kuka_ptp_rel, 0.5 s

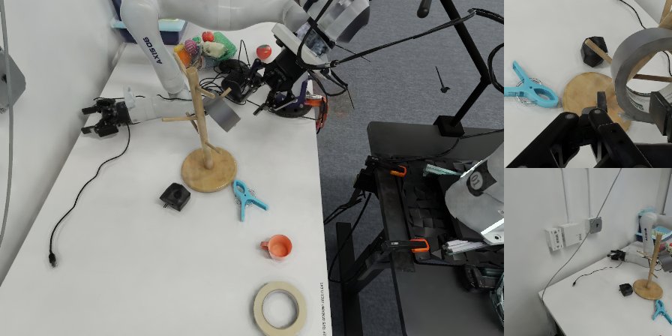R joints -5 20 -30 -132 93 120 13, 548 -180 217, 67 49 -56, 73 -59 36, 43. Camera 498 408 752, 5 -59 -80, -100 -8 0

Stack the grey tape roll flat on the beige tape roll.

PTP_REL {A1 0.68, A2 2.24, A3 2.94, A4 1.26, A5 4.94, A6 2.32, A7 -0.61}
GRIP(43.2)
